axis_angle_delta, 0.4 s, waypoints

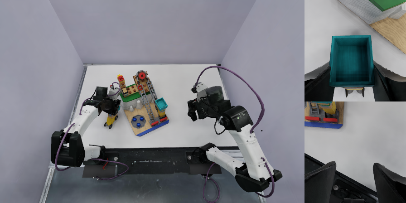R 175 -210 278, 61 34 -72, 49 -87 0, 56. L 286 247 85, 50 -25 -83, -44 -90 0, 52. Camera -173 14 950, 51 -2 -86, -1 -100 1

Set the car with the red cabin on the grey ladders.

right position: 0.0 0.0 -0.1; rotation: -0.38 0.91 -0.15 0.3; gripper: 5.6
left position: -1.0 0.0 5.0; rotation: -0.30 0.93 -0.20 0.7; gripper: 3.8
